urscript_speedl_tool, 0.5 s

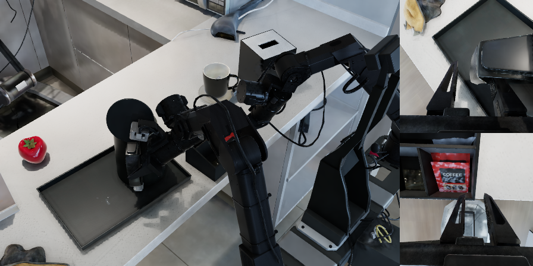R 140 875 893, -31 91 27, 68 1 73, 26. L -165 841 704, -81 56 -17, -7 20 98, 40. Camera 972, 0 71 70, 100 0 0

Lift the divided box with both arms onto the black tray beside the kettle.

speedl(in_tool([0.000, 0.000, 0.000, 0.00, 0.00, 0.00]), a=5) # right
rq_move(189) # right
speedl(in_tool([-0.069, 0.016, -0.099, -0.38, 0.04, 0.18]), a=5) # left
rq_move(190) # left
